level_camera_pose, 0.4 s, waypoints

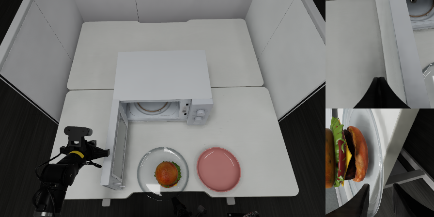R 40 973 41, -38 46 80, 20 89 -42, 27. L -269 706 225, 6 79 62, 100 -1 -8, 0. Camera 995, -2 89 46, 100 2 0
R510743260462546580520589458027 L433676306506579562600499492000

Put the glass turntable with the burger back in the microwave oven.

R508747266462546580520589458026
